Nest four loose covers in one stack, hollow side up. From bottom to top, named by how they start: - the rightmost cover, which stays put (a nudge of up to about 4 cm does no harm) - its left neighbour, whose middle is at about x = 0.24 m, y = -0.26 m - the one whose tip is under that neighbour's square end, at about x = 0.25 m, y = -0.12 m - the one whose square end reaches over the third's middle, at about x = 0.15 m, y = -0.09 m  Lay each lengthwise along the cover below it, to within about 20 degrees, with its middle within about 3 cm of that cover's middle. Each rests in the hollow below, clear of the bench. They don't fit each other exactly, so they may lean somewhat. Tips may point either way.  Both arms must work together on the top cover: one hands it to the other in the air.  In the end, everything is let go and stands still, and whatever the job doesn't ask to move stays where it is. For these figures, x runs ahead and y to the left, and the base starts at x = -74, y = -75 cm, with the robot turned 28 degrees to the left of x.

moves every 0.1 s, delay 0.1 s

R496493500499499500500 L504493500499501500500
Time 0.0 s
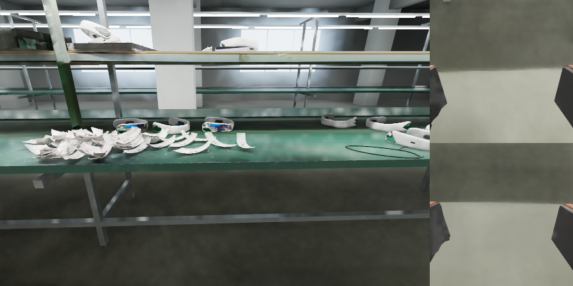C519 R614704385499568573600498502072e620657254 L386704385499567574600501501072e383656254 E500519

R493486501 L506487499499501500500
R486472502498497499500 L513472500498503501500
R479462501496496498500 L520462499497505502500
R476454503497495498500 L524455501497506502500
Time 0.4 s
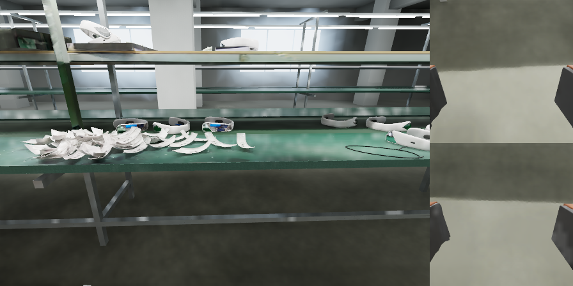C519 R609697384497571570600498506072e619657256 L390696384501570571600502497072e383656256 E500519

R474453503497495499500 L525454500496506502500
R474452503497495498500 L525451501497507501500
R473451503497495498500 L525451501497507501500
R473450503497495498500 L525451501497506502500
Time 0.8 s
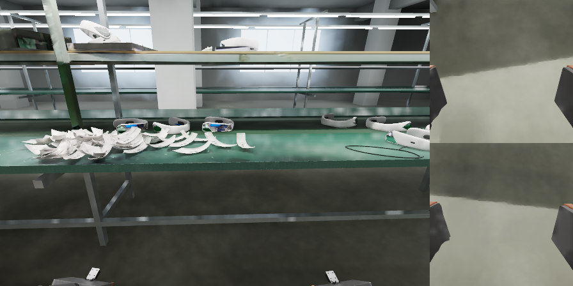C519 R597679384494576565599496514072e615656267 L401677383505575566599504487072e383655267 E500519

R474450503496495498500 L526450502497506502500
R474450503496495499500 L526450502497506501500
R473450503497495499500 L526450502497506501500
R473450503497495498500 L526450502497506502500
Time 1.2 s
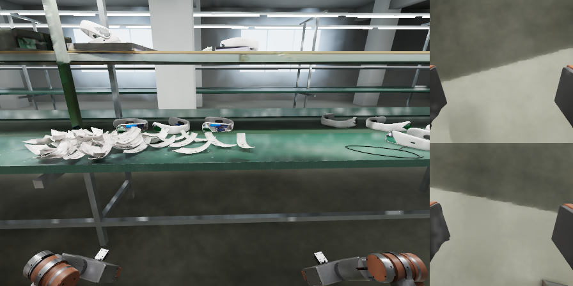C519 R584657383490581558597496523072e608651287 L412654382509580559597507476072e388649288 E500519

R473450503497495498500 L526450502497506502500e529477549
R473449503497495499500e487471550 L527450502496507501500e533473547
R473449503497495499500e487467549 L528450501496506500500
R474450503497495498500 L527449502497506501500
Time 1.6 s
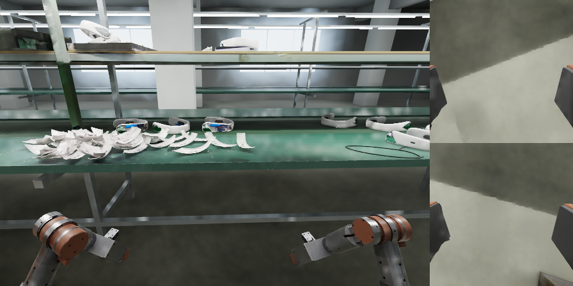C519 R573640383487584553595495530072e602642304 L422636382512584553594507468072e398640306 E500519

R473450502497495499500 L527450502497506501500
R473449502497495499500 L527450501497506501500
R473449501497495498500 L527450501497506501500
R473450501497495498500 L527450501496506501500
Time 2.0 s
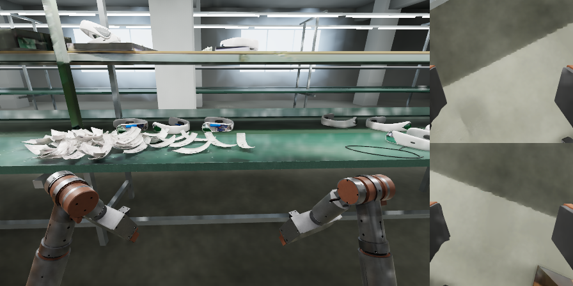C519 R561620383486587546592495538072e593626321 L433616381514587546591508458072e409623323 E500519

R473450501496495499500e482450531 L527450500496506501500e517449530
R473450500496495499500e483448527 L527450500496506501500e510448528
R474450500497495498500 L525451500496506502500
R473450500496495499500 L526450500496506501500
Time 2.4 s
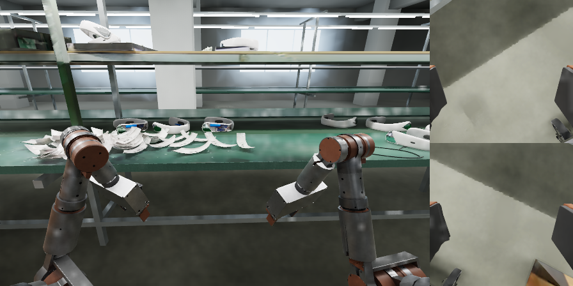C520 R551603384484591539589496545072e585608333 L446598382516591538586507449072e417604336 E500519

R473450500496495499500 L524450501497506502500
R473450499496495499500 L526450500497506501500
R473450498496495498500 L526451499496506501500e506440509
R473450498496495498500e487440504 L527452498497507500500e525448498
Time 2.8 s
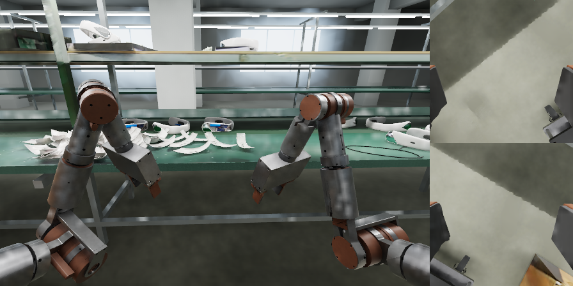C520 R538582383483594531585498553072e575584338 L458575381516594530579506439072e421579343 E500519

R485469499498498499500e499463503 L514471500498503501500
R487468499498498499500 L519474497500503498500
R491478499 L512480500498503499500
R497488499 L506488500496501501500
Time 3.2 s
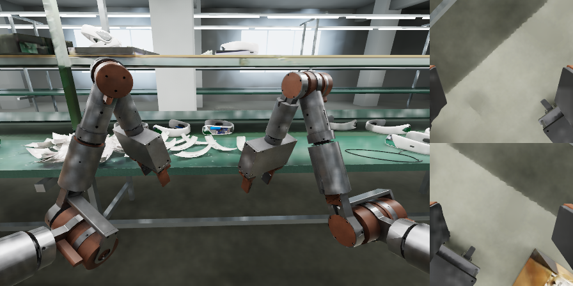C519 R528573380483595528582498556072e569572335 L462567377517594528576505435072e426570338 E500519

R491479499499498499500 L512480499500502499500
R492480499e504473502 L512480499499503500500
R498488499e510484504 L506489500495501502500
R493480500498499499500 L512480499500502499500
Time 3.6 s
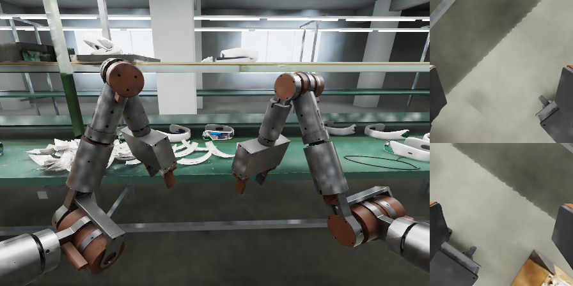C519 R523573379483595526581499559072e567569334 L462566377516595526574505433072e428567336 E500519

R492481500 L512479499499503499500
R498488499 L506489501495501501500e509480496
R501495499 L505490501497501501500e505482498
R500494500e510489503 L508487500498502500500
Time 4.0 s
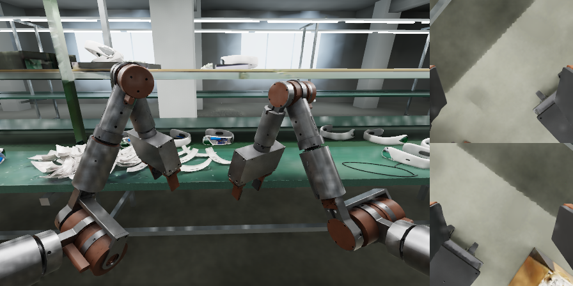C519 R521580383484596524581499559072e568573338 L466571381516596521572503430072e430568340 E500519

R499493500499499500500e511486504 L507486500
R501493501 L508486500499501500500
R500493500 L508487500499502500500e493480504
R500493500 L508487500498502500500e491479504
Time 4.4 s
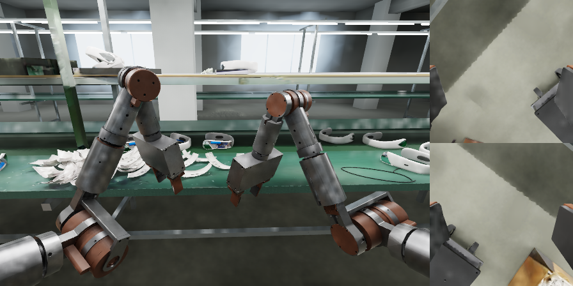C519 R522588377483596523580500560072e572580333 L470576375516597520571503429072e433572334 E500519

R499492500 L506486501
R500493499e508486503 L507488500499501500500
R501496500e512488504 L509490499e494482503
R504496501 L507488500498501500500e490480505
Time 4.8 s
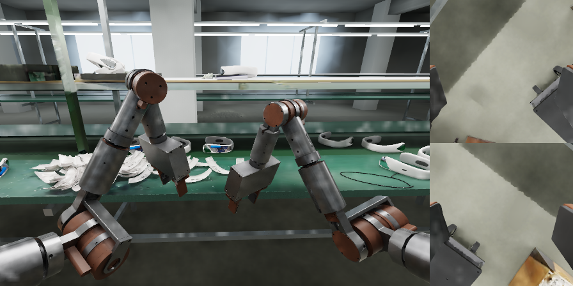C519 R519592379482596522579500561072e573582335 L471576376516597518570502428072e433571334 E500519

R503497500 L504489501498501501500
R502497500 L506489500
R502498501 L508491499499502499500e494485503
R501499501e509492502 L506491500e489485506
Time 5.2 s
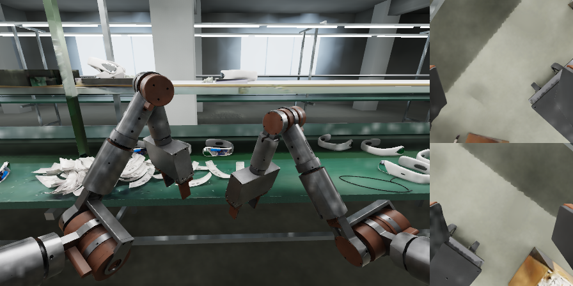C520 R520599378483596523580500560072e575588334 L474580376515598516567502426072e434573334 E500519

Re509493502 L503492501
R501502500 L504494500499500500500
R500504500 L506494499e508492496
R500504500 L504494500499501500500e502491499
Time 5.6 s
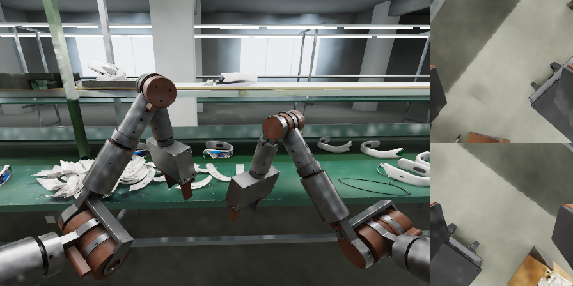C519 R521601379483596522579500561072e578589335 L475580376514598515568502426072e434572334 E500519

R500503499 L504495500
R500502499 L504496500
R500503500e507496503 L504498500e506499497
R500503501e509494503 L503497500e497494501
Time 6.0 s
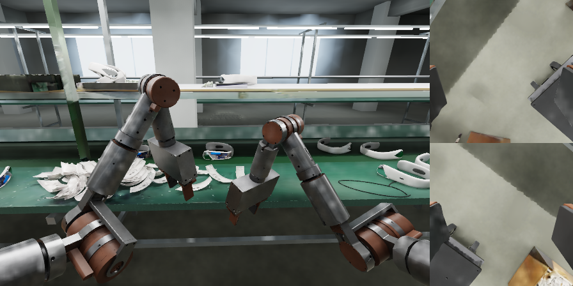C519 R519604381483596522580500561072e577591338 L474581379514598515567502426072e434573336 E500519

L503496500499501500500
L503497500
L503498500
L503497500e497495502
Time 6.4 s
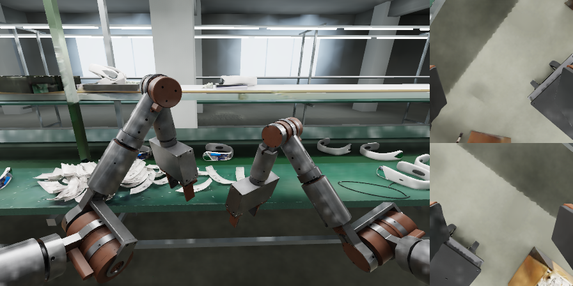C519 R522606380483596523579500561072e582591337 L478581376514598515567502426072e438572333 E500519

L503497500e496495502
Re507493502 L501497501
Re507493503 L504498500
L504498500499501499500e494494503
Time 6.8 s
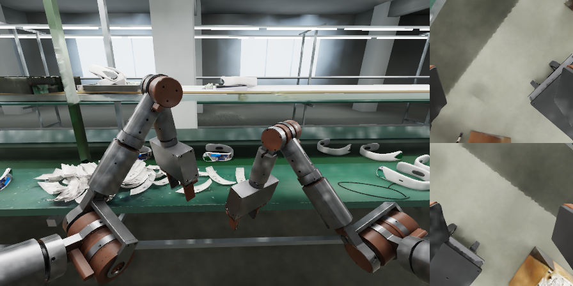C519 R516609377483596522579500561072e577593334 L473583374514598515566502425072e432574330 E500519

L502498501e495495503
L501498502
L503498500
L503498499e495493503
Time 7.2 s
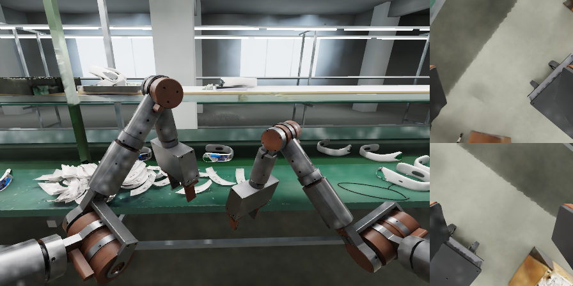C519 R516610377483596523580500561072e578593334 L473583374514598514566501425072e432574331 E500519

Re505493502 L503497500e496495502
L501497501499500500500
L502499500
R500502500
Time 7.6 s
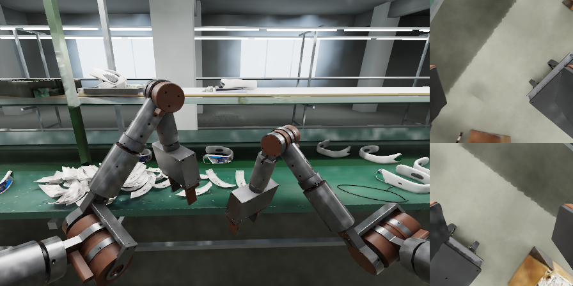C519 R520611379483596523580500560072e583593336 L477584376514598513565501424072e435574333 E500519

R500502499
hold
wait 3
E448620
E448620
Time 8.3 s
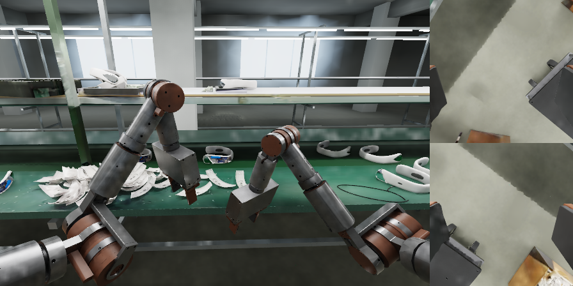C519 R520611379483596523580500560072e583593336 L478584376514598513565500424072e435573333 E497525

E480577
E499521
hold
hold
